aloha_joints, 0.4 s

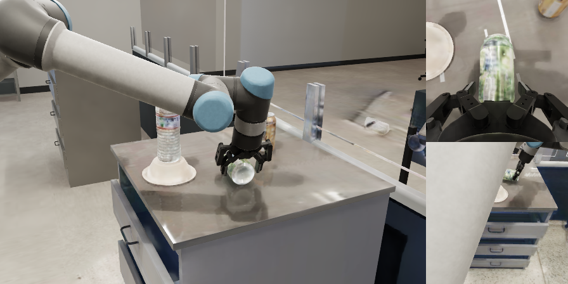R joints -206 -34 56 -107 -68 -101, 816 -143 33, 10 36 -93, 97 -26 0, 84. Camera 296 -971 476, 44 83 -35, 89 -46 0
[-3.591, -0.600, 0.977, -1.873, -1.193, -1.771, 0.99]

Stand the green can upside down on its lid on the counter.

[-3.586, -0.591, 0.990, -1.896, -1.192, -1.766, 0.73]
